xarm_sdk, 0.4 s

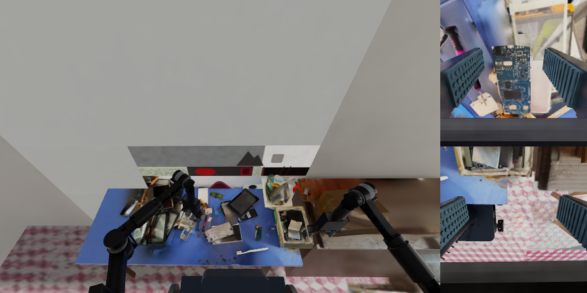R 322 -433 255, 0 2 -100, 2 -100 -2, 84. L 497 219 74, -2 7 -100, 42 91 5, 61. Camera -53 25 1278, 69 2 -72, 1 -100 -2
right.set_servo_cartesian([322.2, -432.7, 254.6, -179.1, -0.2, 1.1])
right.set_gripper_position(850)
left.set_servo_cartesian([496.5, 218.9, 74.3, 177.1, -2.8, 155.5])
left.set_gripper_position(614)

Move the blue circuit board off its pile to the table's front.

right.set_servo_cartesian([322.3, -432.9, 254.6, -179.1, -0.2, 1.1])
left.set_servo_cartesian([497.1, 214.4, 67.7, 175.2, -4.3, 155.6])
left.set_gripper_position(611)
